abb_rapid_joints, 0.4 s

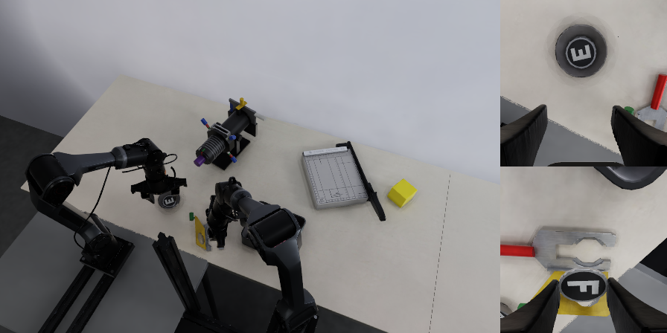R joints 55 106 -64 19 47 97, 167 16 70, -10 24 -96, -85 -52 -5, 45. L joints -25 81 -45 0 58 -55, 195 195 119, 0 0 -100, 49 -87 0, 62. Camera -275 -278 1154, 54 21 -82, 36 -93 0
T_ROB_R: MoveAbsJ [54.7,106.5,-63.7,19.4,46.6,97.3], vmax, fine, tool0;
T_ROB_R: g_MoveTo 44.8;
T_ROB_L: MoveAbsJ [-24.8,81.0,-45.0,-0.3,57.7,-55.3], vmax, fine, tool0;
T_ROB_L: g_MoveTo 61.8;

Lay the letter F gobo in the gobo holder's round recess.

T_ROB_R: MoveAbsJ [54.1,112.8,-61.0,24.8,40.8,92.6], vmax, fine, tool0;
T_ROB_R: g_MoveTo 0.0;
T_ROB_L: g_MoveTo 62.1;
